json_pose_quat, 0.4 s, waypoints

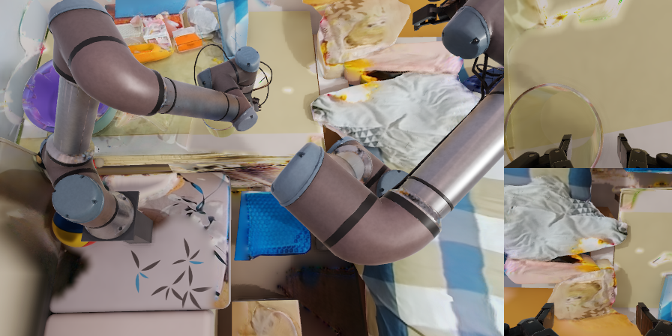R 366 -486 612, 47 -2 -88, 1 100 -1, 87. L 421 11 144, 4 13 -99, -25 -96 -14, 53. Camera -234 -23 1217, 36 -1 -93, -2 -100 1
{"right": {"position": [0.366, -0.486, 0.612], "rotation": [0.241, 0.002, 0.971, -0.008], "gripper": 0.087}, "left": {"position": [0.421, 0.011, 0.144], "rotation": [0.069, -0.990, 0.125, -0.010], "gripper": 0.053}}

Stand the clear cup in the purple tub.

{"left": {"position": [0.413, 0.019, 0.063], "rotation": [0.069, -0.989, 0.128, -0.007], "gripper": 0.052}}
